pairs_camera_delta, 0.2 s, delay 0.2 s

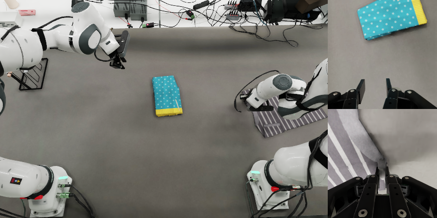R 476 -58 1139, -1 14 99, -100 3 -1, 12. L -210 -232 1009, 24 38 89, -14 92 -35, 40. Camera 1043, 1 -39 -92

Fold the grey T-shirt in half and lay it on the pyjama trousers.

R: position x=+0 y=-8 z=-6 rotation rx=+0.5 ry=+0.2 rz=+1.5 grip=-11 | L: position x=+3 y=+1 z=-2 rotation rx=+0.7 ry=-0.2 rz=-0.4 grip=-1
